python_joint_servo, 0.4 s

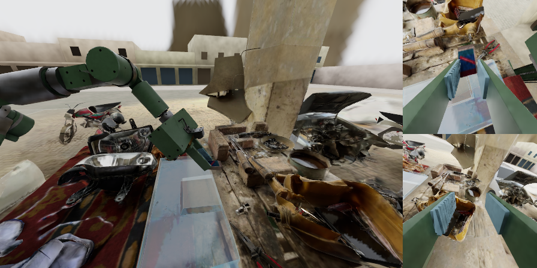R joints 144 21 -47 -127 124 97 33, 261 -469 311, 93 3 -37, 13 -95 27, 45. L joints -34 74 -5 -97 -135 61 16, 427 -16 212, -11 -63 -76, -99 17 0, 26. Torso joints 466. Base. Camera 132 -3 430, 91 0 -42, 0 -100 0
right.servo_j([2.507, 0.366, -0.812, -2.211, 2.165, 1.696, 0.568])
right.gripper.move(0.045)
left.servo_j([-0.591, 1.287, -0.092, -1.693, -2.363, 1.061, 0.287])
left.gripper.move(0.026)
torso.move(0.466)
base.move(0.000, 0.000, 0.000)

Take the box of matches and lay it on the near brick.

right.gripper.move(0.044)
left.gripper.move(0.020)
base.move(0.020, 0.001, 0.000)
